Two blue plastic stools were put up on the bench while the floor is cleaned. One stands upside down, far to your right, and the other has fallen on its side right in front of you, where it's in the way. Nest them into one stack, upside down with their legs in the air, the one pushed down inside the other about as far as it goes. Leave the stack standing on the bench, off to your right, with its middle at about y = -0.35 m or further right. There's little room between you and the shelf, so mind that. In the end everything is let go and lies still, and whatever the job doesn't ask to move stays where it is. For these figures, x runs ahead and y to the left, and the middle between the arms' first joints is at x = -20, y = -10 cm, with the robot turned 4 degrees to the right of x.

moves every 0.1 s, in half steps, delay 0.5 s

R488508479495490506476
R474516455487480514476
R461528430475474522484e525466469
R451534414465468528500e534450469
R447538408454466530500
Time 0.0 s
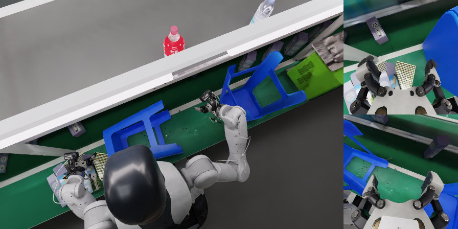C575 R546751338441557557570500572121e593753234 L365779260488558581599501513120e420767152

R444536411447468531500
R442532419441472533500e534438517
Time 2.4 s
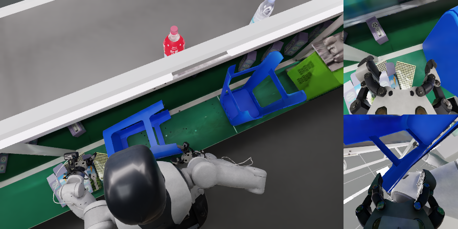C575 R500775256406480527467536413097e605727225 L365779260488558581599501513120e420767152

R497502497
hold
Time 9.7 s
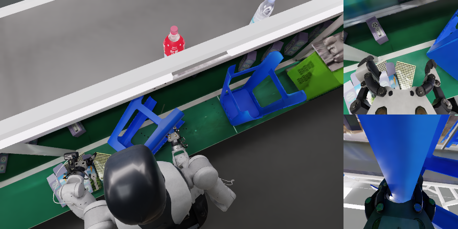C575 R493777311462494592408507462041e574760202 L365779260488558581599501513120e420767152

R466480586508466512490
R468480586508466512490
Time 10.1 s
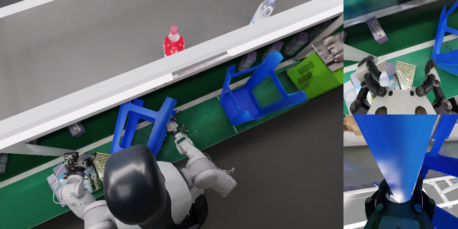C575 R485776325439489579421502439040e576766220 L365779260488558581599501513120e420767152

R483482558505482509490
R491482531503490508490
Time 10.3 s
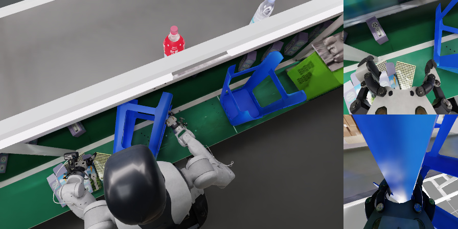C575 R481776333429486569430500429040e575769230 L365779260488558581599501513120e420767152

R499482517502498505490
R500484504
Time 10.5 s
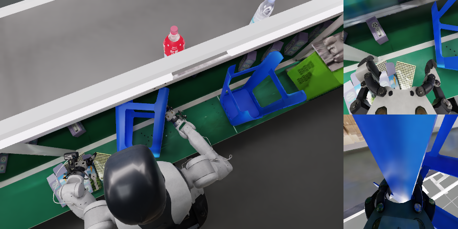C575 R477776340421482559441499420040e573770241 L365779260488558581599501513120e420767152

R501486503
R503486503
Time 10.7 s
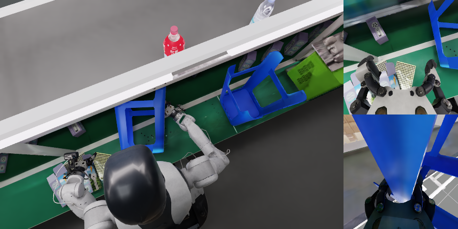C575 R475776345417481552447499415040e570771248 L365779260488558581599501513120e420767152

R503486503
R501488503
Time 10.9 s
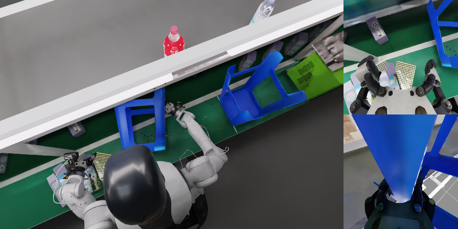C575 R475776347417480551448499415040e569771250 L365779260488558581599501513120e420767152

R501492503
R501494503
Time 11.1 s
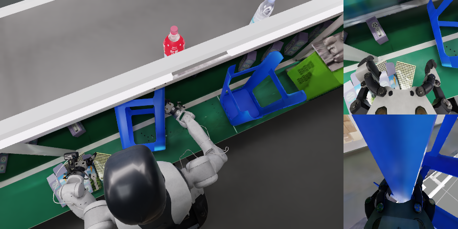C575 R475776347416480551448499415040e569771250 L365779260488558581599501513120e420767152

R500496500
hold
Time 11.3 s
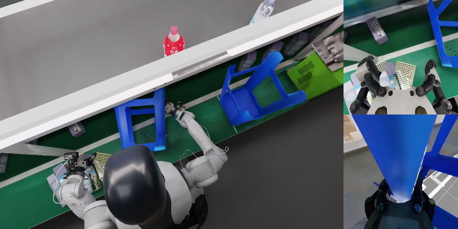C575 R475775347417479551448498415040e569771250 L365779260488558581599501513120e420767152

hold
hold
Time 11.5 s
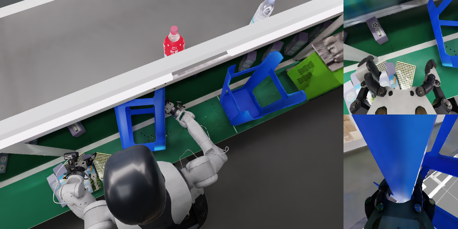C575 R475774347417479551448498415040e569771251 L365779260488558581599501513120e420767152

hold
R495498511500496500490
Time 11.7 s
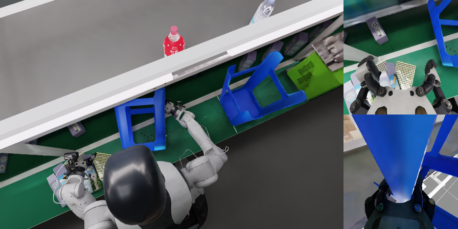C575 R475774347417478551448498415040e569771251 L365779260488558581599501513120e420767152

R489496519501490498490
R481490537503480497490
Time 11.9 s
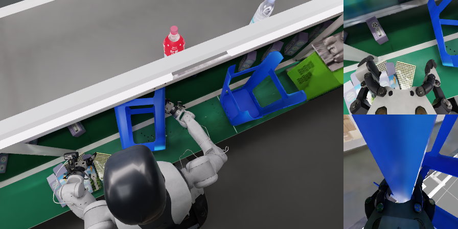C575 R475774347417478551448498415040e569771251 L365779260488558581599501513120e420767152

R478486549504474495490
R480474559509470491490
R482468560512468488490
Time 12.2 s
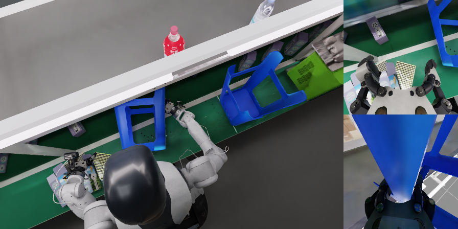C575 R475774348416478550449498414040e568771252 L365779260488558581599501513120e420767152

R524464524515478487490
R567462488517486488490
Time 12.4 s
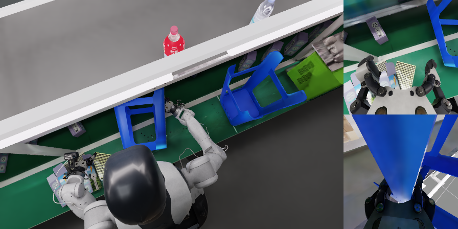C575 R472773350413479544455498410040e566770257 L365779260488558581599501513120e420767152

R593484454511488485490e603444489
R601498442507490485490e613432478
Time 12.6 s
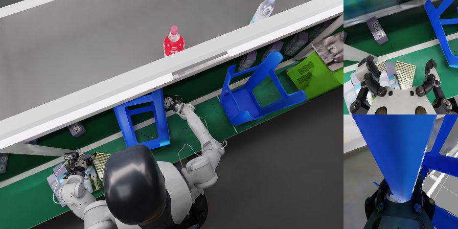C575 R470772355408480533466501406040e563767266 L365779260488558581599501513120e420767152

R600506433503486479490
R597508432502486477490
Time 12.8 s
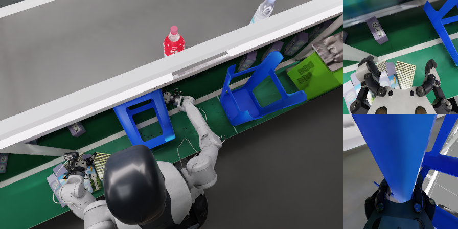C575 R470769358405482525474506404040e562765272 L365779260488558581599501513120e420767152

R597494432505486474490
R596488429505486469490e587356482
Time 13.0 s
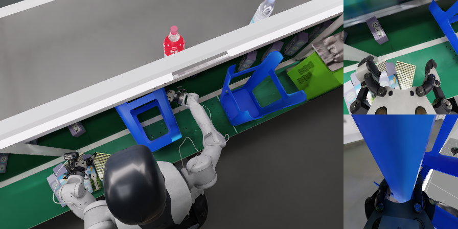C575 R480764354403484519479513403040e571759272 L365779260488558581599501513120e420767152

R585474424508488468490e573292498
R569468424510488467490
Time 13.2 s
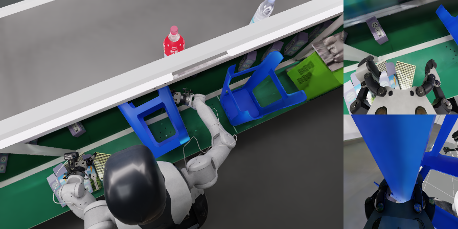C575 R490764347401490514485515402040e582751269 L365779260488558581599501513120e420767152

R539488443505488474490
R534480449507492470490
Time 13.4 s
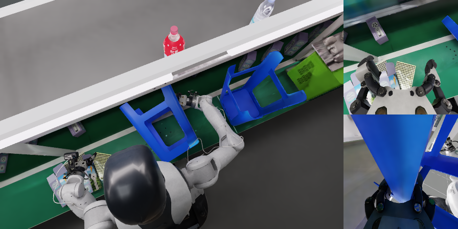C575 R499763340400497509491518402040e591741267 L365779260488558581599501513120e420767152

R538446449514494469490
R546414457521496463490
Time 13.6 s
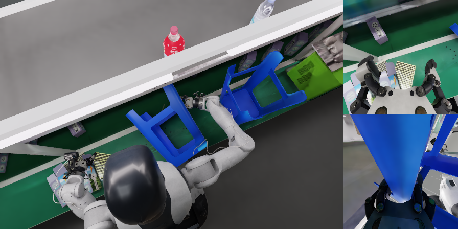C575 R508758334400505506495523403040e598722266 L365779260488558581599501513120e420767152

R545406468525500465490
R545394478527504468490
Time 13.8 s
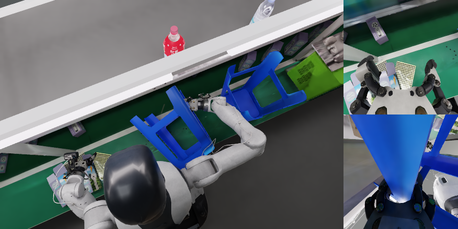C575 R512755328401515502502527404041e599701268 L365779260488558581599501513120e420767152

R547394484528506471490
R548394486527510475490
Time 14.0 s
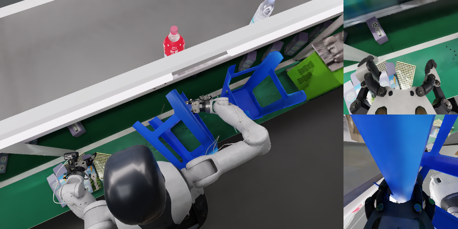C575 R515750323403523501506531405041e595684267 L365779260488558581599501513120e420767152

R550394487529512476490
R552394486530512478490
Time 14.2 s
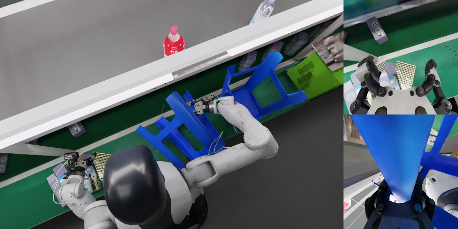C575 R519741319406534503511538408041e589669260 L365779260488558581599501513120e420767152

R554394487531512479490
R554394487531516479490
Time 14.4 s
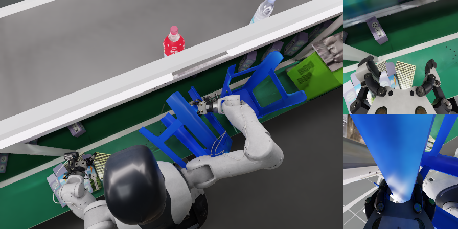C575 R523730317410542508513545412041e584658249 L365779260488558581599501513120e420767152

R555392485532518482490
R555392481532518482490e473518398
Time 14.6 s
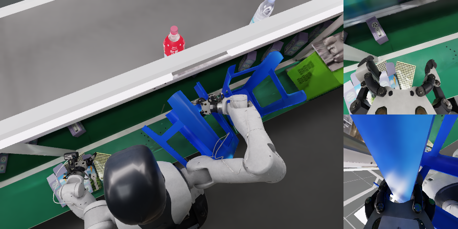C575 R527719315413547516513552416041e580652238 L365779260488558581599501513120e420767152

R556392479532518482490e479528405
R553388475535520485490
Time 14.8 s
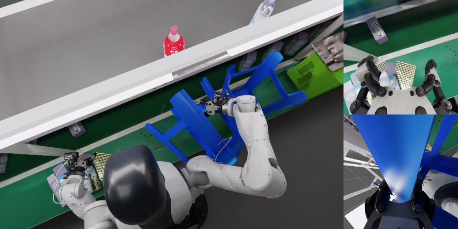C575 R531708313417550524514560421040e575649227 L365779260488558581599501513120e420767152

R552388473534522487490
R552388468532522488490
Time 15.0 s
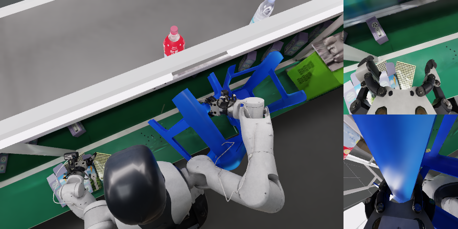C575 R535698311421552533513567427040e572649217 L365779260488558581599501513120e420767152

R552388468530522487490
R552388468529522489490e477526453
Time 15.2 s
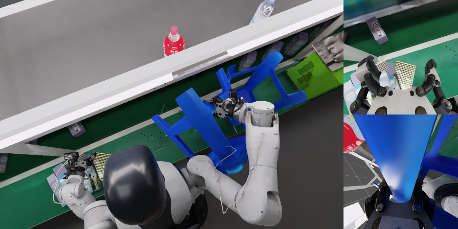C575 R540687309426552543513573433040e569651207 L365779260488558581599501513120e420767152

R554388467531522490490e485526460
R558388469533520491490
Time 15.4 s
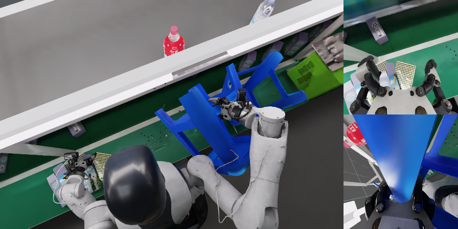C575 R544677306431549553511580441040e565654200 L365779260488558581599501513120e420767152

R559388472530520492490
R565390477529520493490
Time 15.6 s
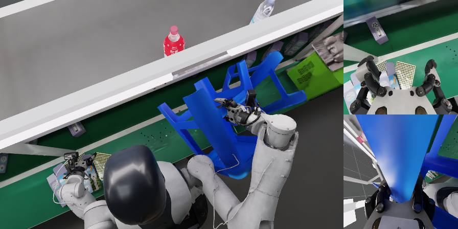C575 R548666303435545562510585448040e562656194 L365779260488558581599501513120e420767152

R572392482532518492490
R584398489534516493490
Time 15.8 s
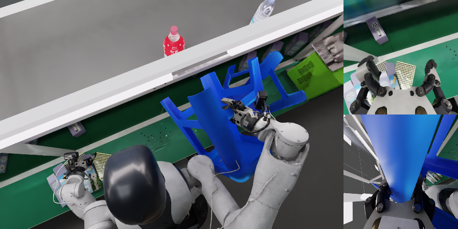C575 R552655299440540569509589456040e560658190 L365779260488558581599501513120e420767152

R592406495535514496490
R603418505536514499490e558516522
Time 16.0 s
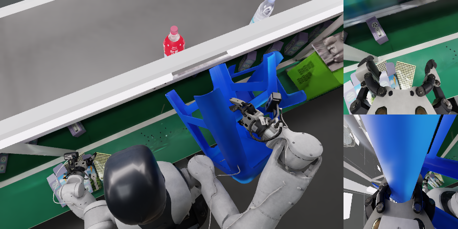C575 R556645297445534576508593465040e560659188 L365779260488558581599501513120e420767152

R609426512537512501490e571522528
R614448520540508505490
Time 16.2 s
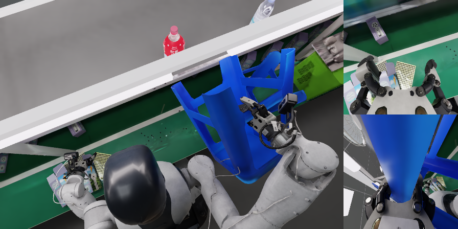C575 R562635295449526582508596474040e560659189 L365779260488558581599501513120e420767152

R617466528540508509490
R620492536537508515490
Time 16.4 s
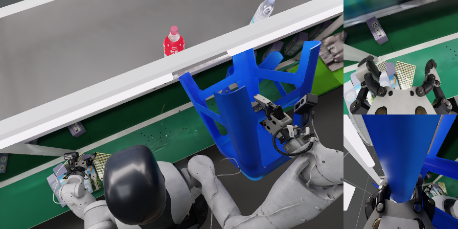C575 R570625294452517586509599486040e564660190 L365779260488558581599501513120e420767152

R616504539538508517490
R615518543537508521490
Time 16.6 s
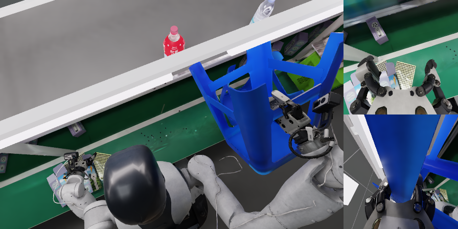C575 R580619296454506589507600498039e571662193 L365779260488558581599501513120e420767152

R611526546535508520490e573578542
R606536548532508521490e569582546
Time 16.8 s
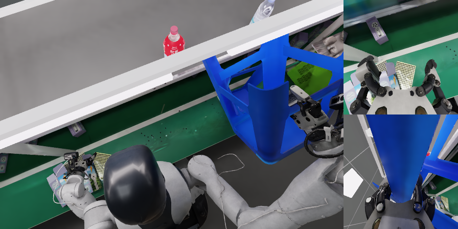C575 R591615299455492589504599512039e578666196 L365779260488558581599501513120e420767152

R601540548533508524490
R588542544528510521490
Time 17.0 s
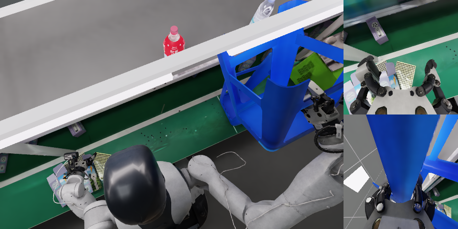C575 R601616304457477587499597525039e585671199 L365779260488558581599501513120e420767152

R577540539524510520490
R556526523518508513490
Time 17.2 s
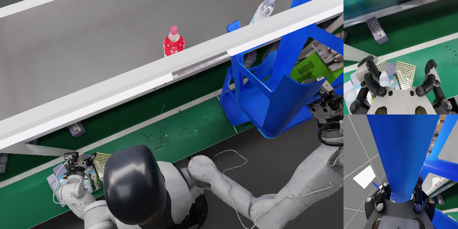C575 R611619310460464585492593536039e593678203 L365779260488558581599501513120e420767152

R544518515513506510490
R530506502507506503490
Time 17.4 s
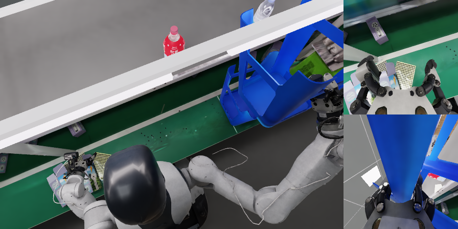C575 R620624315465452580486587547039e599686209 L365779260488558581599501513120e420767152

R520498496504506502490
R515494491
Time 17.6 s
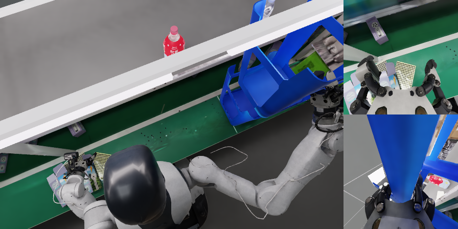C575 R627628320470443576481582554039e602691213 L365779260488558581599501513120e420767152

R512494492
R513494491
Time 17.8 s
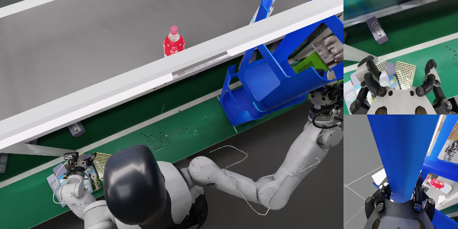C575 R630631322472439574478579557039e604694216 L365779260488558581599501513120e420767152

R515492491
R511494494
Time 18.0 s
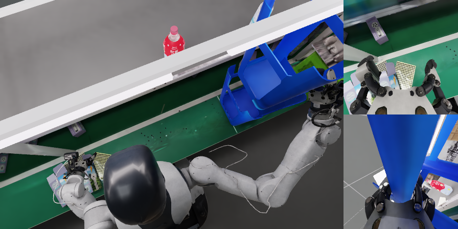C575 R630631323473438574478579558039e604695216 L365779260488558581599501513120e420767152

R504496495
hold
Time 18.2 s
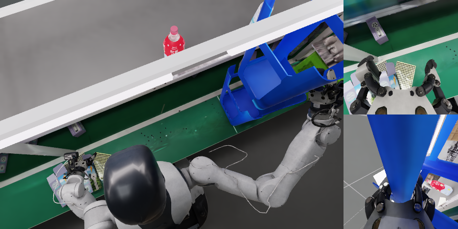C575 R630631323473438574478579558039e604695216 L365779260488558581599501513120e420767152

hold
hold
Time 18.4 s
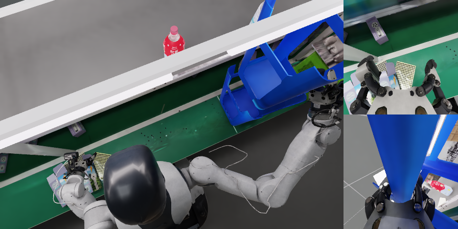C575 R631631322474438574478578558039e604695216 L365779260488558581599501513120e420767152

hold
R499516502500504500490
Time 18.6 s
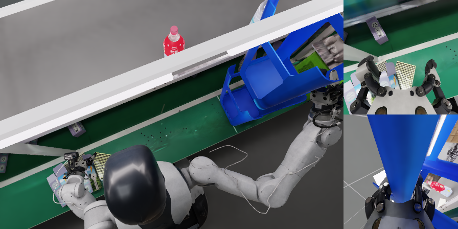C575 R632631322475438574479578559039e604695216 L365779260488558581599501513120e420767152

R500532504502506501490
R499562506500506500490
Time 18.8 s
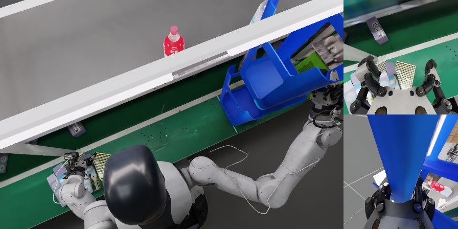C575 R632630322475438574479578559039e604695216 L365779260488558581599501513120e420767152

R499580506
R500600504
R499610502
R500616504
